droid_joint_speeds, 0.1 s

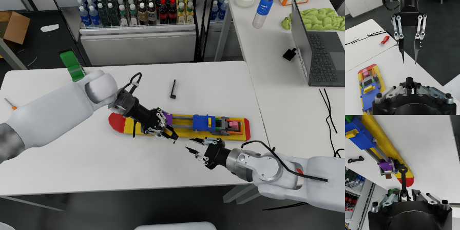R joints 57 35 -109 131 -96 8 -16, 431 -25 195, 51 65 -56, -84 50 -19, 27. L joints -40 -55 95 -77 -61 -22 62, 464 22 179, -28 -72 -63, -84 50 -19, 15. Camera 168 37 896, 47 -1 -88, -3 -100 0

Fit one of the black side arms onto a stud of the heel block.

[-0.13, 0.19, 0.06, -0.12, 0.05, -0.09, -0.07, 0.72, 0.00, 0.00, -0.01, 0.00, 0.01, -0.01, 0.00, 1.00]
